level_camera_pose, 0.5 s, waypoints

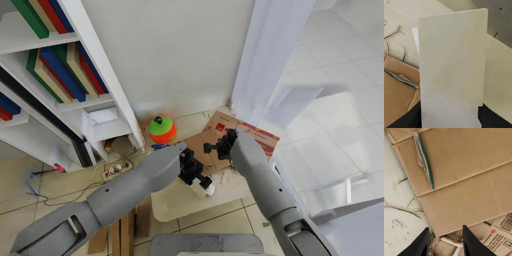R 137 888 363, -18 98 1, -4 -2 100, 35. L 4 837 231, 19 97 -17, -68 0 -73, 42. Base. Camera 990, 0 86 51, 100 0 0
R534722341482598501496498600035 L501709308519597483432500427042 B500500500

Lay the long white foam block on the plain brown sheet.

R560723346464591519545499589038 L502709332525597497485501401040
